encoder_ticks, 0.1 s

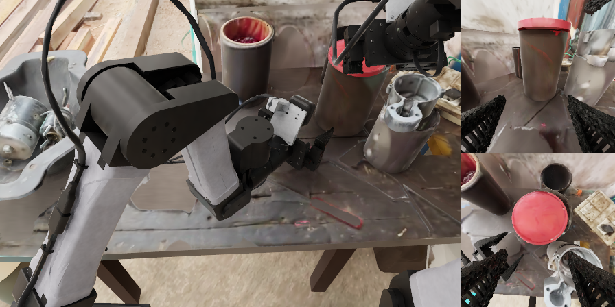R joints -1 84 75 -50 -4 -6, 371 -228 209, 53 5 -85, 9 -100 -1, 93. L joints -47 130 47 80 -5 -1, 365 -141 79, 74 -67 -7, -67 -74 2, 93. Camera -85 -8 548, 62 3 -79, 3 -100 -1
2031,3003,2907,1481,2005,1983,93,1514,3532,2581,2958,1995,2041,93

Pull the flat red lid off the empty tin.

2034,3003,2910,1481,2008,1986,94,1500,3581,2619,2960,1973,2049,94
